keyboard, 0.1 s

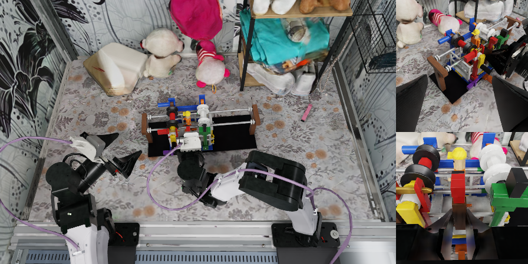R -57 839 448, -6 1 100, 100 0 6, 16. L -230 728 370, 62 -2 78, 78 0 -62, 89. Camera 963, -3 87 49, 100 3 0

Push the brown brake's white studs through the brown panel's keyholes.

R> x16
